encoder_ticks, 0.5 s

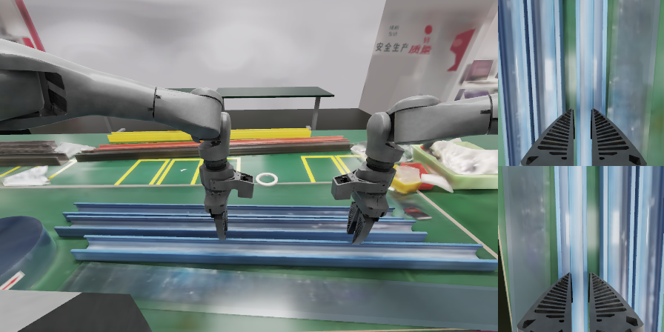R joints 26 -64 -124 -120 23 -51 62, 189 -271 89, -1 0 -100, 100 -1 -1, 30. L joints -19 39 112 -114 -44 66 -48, 196 124 90, -1 0 -100, -100 1 1, 30. Base. Camera -239 30 576, 87 3 -50, 2 -100 -1
2342,1324,640,681,2312,1469,2750,30,1837,2497,3317,749,1551,2796,1503,30,0,0,2048

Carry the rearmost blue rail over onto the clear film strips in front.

2507,1255,567,563,2313,1418,2826,70,1718,2530,3307,645,1433,2853,1520,70,0,0,2048
